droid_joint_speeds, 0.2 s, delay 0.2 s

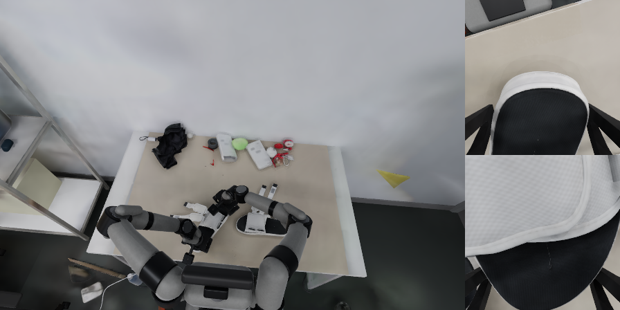R joints -57 24 -75 -90 -19 8 -70, 406 26 62, -12 10 -99, 65 76 0, 86. L joints -85 50 -119 -120 -58 -18 -42, 216 134 60, 6 3 -100, 25 97 4, 83. Camera -98 -26 1292, 57 3 -82, 9 -100 3

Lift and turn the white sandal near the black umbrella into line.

[0.02, 0.12, -0.03, -0.23, 0.12, 0.46, 0.16, 0.14, -0.06, -0.03, 0.00, 0.17, -0.34, -0.29, 0.33, 0.44]
